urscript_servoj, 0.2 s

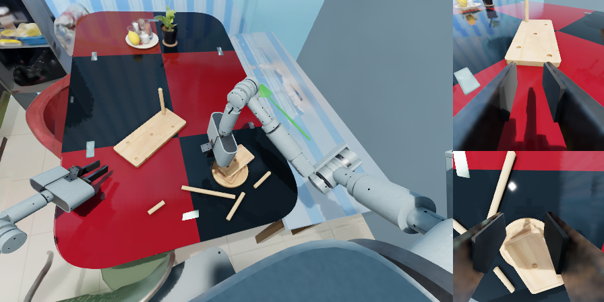R joints 148 -71 -116 -88 41 113 -50, 492 -248 121, 1 13 -99, 99 -17 -1, 45. L joints -134 -61 166 -80 -45 0 8, 648 118 69, 50 -75 -44, -83 -55 -1, 30. Base. Head -29 60. Camera 168 -27 812, 42 -35 -84, -46 -88 14
servoj([2.5760, -1.2383, -2.0267, -1.5426, 0.7212, 1.9671, -0.8794]) # right
rq_move(126) # right
servoj([-2.3317, -1.0594, 2.8902, -1.3922, -0.7822, -0.0086, 0.1431]) # left
rq_move(168) # left
set_base([0.000, 0.000, 0.0000])
set_head([-0.5037, 1.0488])

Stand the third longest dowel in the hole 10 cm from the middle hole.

servoj([2.5724, -1.2443, -2.1130, -1.6386, 0.6749, 2.0628, -0.9299]) # right
rq_move(128) # right
rq_move(166) # left
set_base([0.000, 0.000, 0.0001])
set_head([-0.5024, 1.0469])
